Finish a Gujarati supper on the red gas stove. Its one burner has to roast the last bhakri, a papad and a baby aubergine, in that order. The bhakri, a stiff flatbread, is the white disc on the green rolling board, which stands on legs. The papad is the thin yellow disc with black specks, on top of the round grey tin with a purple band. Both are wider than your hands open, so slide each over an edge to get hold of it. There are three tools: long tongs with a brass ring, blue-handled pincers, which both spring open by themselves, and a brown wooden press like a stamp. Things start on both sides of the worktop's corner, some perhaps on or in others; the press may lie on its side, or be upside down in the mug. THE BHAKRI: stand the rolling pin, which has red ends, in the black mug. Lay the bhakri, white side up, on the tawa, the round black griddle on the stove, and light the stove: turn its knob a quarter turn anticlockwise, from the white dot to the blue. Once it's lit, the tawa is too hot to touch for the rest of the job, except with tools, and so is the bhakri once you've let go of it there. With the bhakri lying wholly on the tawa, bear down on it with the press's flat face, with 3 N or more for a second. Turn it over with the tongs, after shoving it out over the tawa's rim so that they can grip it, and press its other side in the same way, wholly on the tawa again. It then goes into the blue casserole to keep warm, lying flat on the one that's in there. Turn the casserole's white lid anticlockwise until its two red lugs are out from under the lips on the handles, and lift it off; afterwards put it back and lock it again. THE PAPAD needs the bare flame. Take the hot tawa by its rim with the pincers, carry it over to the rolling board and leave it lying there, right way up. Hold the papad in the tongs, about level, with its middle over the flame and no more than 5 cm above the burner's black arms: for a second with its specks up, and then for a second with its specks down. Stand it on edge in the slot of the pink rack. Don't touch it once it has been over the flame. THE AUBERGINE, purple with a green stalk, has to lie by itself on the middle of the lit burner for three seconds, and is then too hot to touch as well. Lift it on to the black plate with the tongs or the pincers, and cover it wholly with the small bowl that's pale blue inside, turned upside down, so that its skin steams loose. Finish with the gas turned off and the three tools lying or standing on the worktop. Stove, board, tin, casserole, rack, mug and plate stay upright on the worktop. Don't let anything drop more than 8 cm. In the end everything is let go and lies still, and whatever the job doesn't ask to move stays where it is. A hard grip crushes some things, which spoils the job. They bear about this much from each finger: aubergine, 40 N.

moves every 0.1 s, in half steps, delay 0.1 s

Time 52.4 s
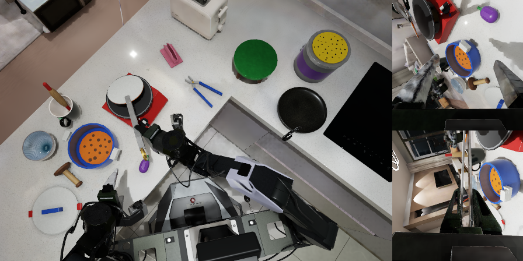C576 R453681300417528548513594468016 L441683258498570571504571430087

R500496502
hold
hold
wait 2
R502506500
R502512502
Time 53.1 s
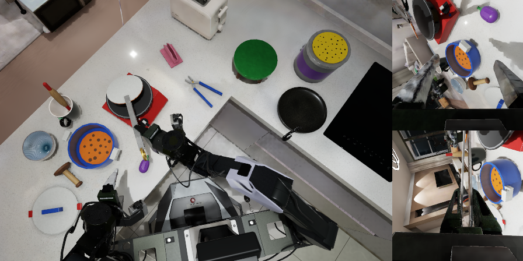C576 R453680300417527548513594469016 L441683258498570571504571430087

R503528505
R505544507
R503546505
R505542505
R505526505
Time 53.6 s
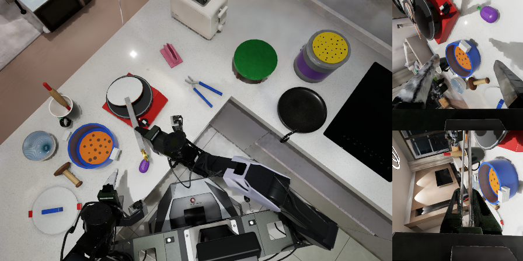C576 R453685300416527547512594469016 L441683258498570571504571430087

R503514505
R503510505500500498514
R503508505
R503508505498502498496
R503510505498502498488
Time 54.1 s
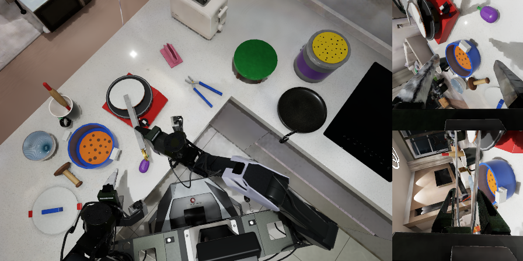C576 R453686300416527547513594469028 L441683258498570571504571430087

R503510505498500498493
R502506502
R502504502
hold
R504504490
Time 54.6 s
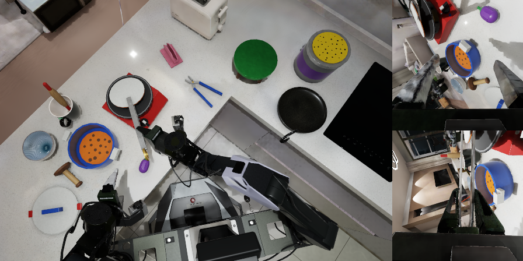C576 R453687301416528547514594469021 L441683258498570571504571430087

R507506481
R515510460
R521510445
R522508431
R522506429
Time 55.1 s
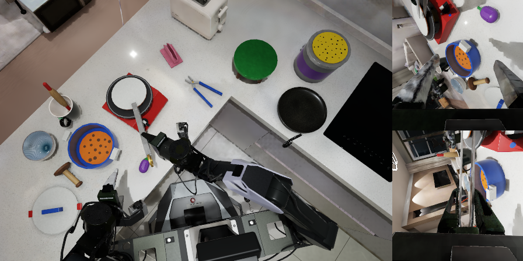C576 R457691295417528548514594469021 L441683258498570571504571430087

R522492431502498502504
R522480431
R512478453
R504482476
R501490494
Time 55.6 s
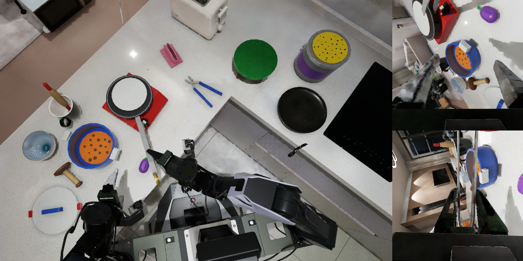C576 R462690282417528548514594469026 L441683258498570571504571430087

R501496496
hold
hold
hold
hold
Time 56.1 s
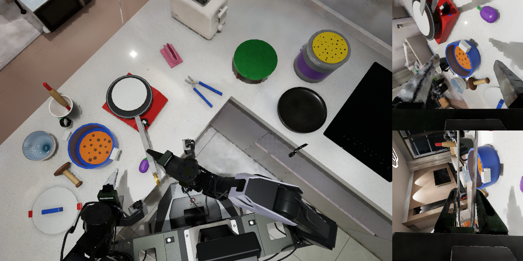C576 R462690282417527548513594469026 L441683258498570571504571430087

hold
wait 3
R515500507498504500500 L494514513500496500494
R530500513500506500500 L488528526498494500494
R566498531500512500500 L473560552492486499480
R594498546500520500500 L464582573490478496483
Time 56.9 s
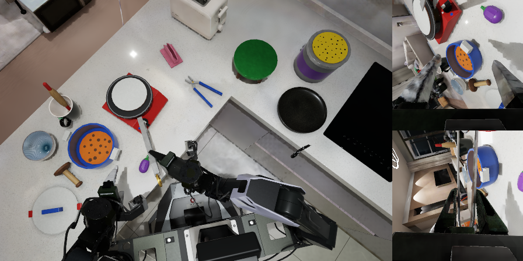C576 R465690282417527549512594469026 L440685262496570571506571430078

R616496560500524500500 L472590583488470498479
R618492560502524500500 L486588585488466500487
R620490560502526500500 L519568594494458501490
R622490559500526500500 L544554601500452502495
R618492556500524500500 L572542601501452504500
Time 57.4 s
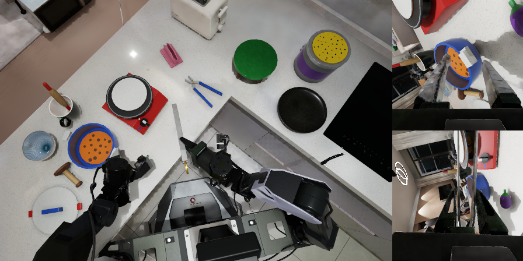C576 R491690293428528563507594467026 L436703284474574562532567433051

R616492556502524502500 L582538603501448504500
R586494543502518502500 L588534606501448504500
R562498530500512500500 L586534603501448506500
R530498515 L568526582501458506500
R515498509 L556522568501466504500
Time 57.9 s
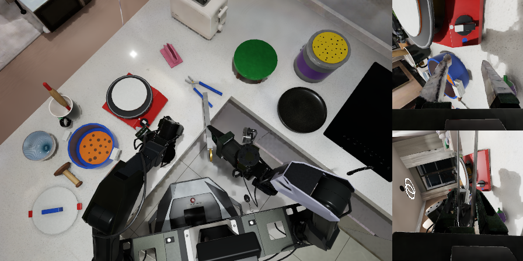C576 R511689302437527573502594466026 L452711305447572545556569455050

R505500505 L536514542502480502500
R503502505 L518510523502492502500
R503502505 L505502509
R504502503 L500496502
R504502503
